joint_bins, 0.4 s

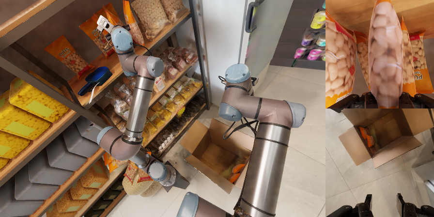R joints 109 -73 58 -87 -101 42, 588 37 1125, 27 -13 -95, 39 92 -1, 44. L joints 104 -87 54 -127 -33 -11, 422 729 1536, 30 94 -18, -94 32 8, 29. Camera 158 -98 1805, 18 60 -78, 69 -64 -34

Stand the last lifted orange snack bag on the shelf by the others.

128 128 128 128 128 128 127 128 128 128 128 128 128 187
